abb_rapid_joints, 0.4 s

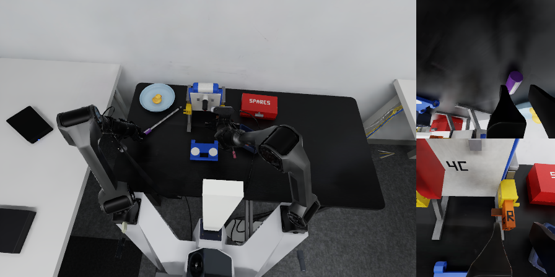R joints 49 120 -62 89 -35 -53, 391 -35 130, 76 1 -65, 1 -100 0, 39. L joints 23 121 -50 -69 31 -53, 358 340 44, 36 -35 -86, 69 72 -1, 33. Camera -150 14 988, 46 1 -89, 5 -100 2
T_ROB_R: MoveAbsJ [48.9,119.6,-62.1,89.3,-34.6,-53.2], vmax, fine, tool0;
T_ROB_R: g_MoveTo 39.2;
T_ROB_L: MoveAbsJ [23.5,121.2,-50.1,-68.8,30.7,-52.8], vmax, fine, tool0;
T_ROB_L: g_MoveTo 32.9;

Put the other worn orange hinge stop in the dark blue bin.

T_ROB_R: MoveAbsJ [46.8,125.4,-64.9,80.2,-34.9,-45.7], vmax, fine, tool0;
T_ROB_R: g_MoveTo 28.3;
T_ROB_L: g_MoveTo 34.4;
